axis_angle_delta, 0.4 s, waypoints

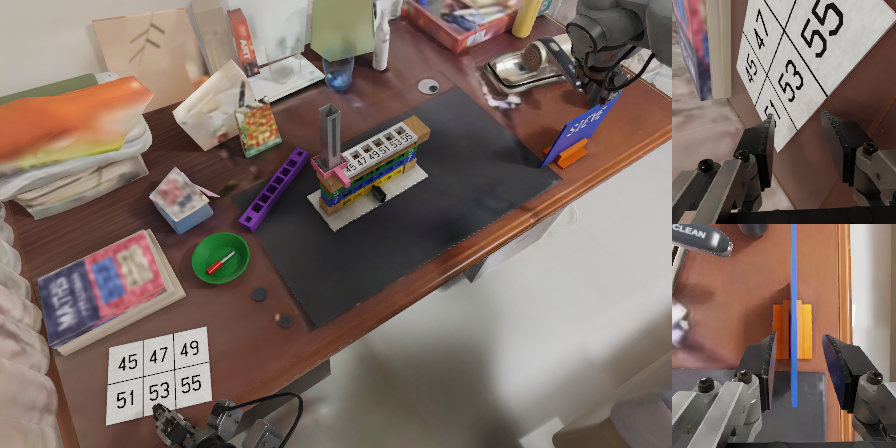R 602 -448 195, 6 -50 -87, -99 -12 0, 34. L 455 526 29, 72 42 -55, -47 -28 -84, 32. Camera 231 308 814, 47 -22 -86, -44 -90 -1

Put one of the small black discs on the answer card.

right position: 0.0 0.0 0.0; rotation: 0.45 0.89 -0.13 0.1; gripper: 3.5
left position: -2.1 -1.4 -0.2; rotation: -0.45 0.78 -0.44 0.2; gripper: 3.2
